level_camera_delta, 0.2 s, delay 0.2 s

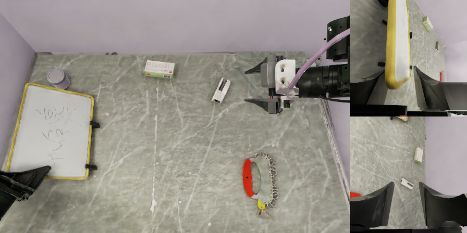R 164 434 265, -85 47 23, -5 -51 86, 55. L -391 652 117, 28 27 92, 65 -76 3, 49. Camera 746, -1 92 40, 100 1 0

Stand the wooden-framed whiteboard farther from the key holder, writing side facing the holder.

R500500500500500500501 L502493479499500492501
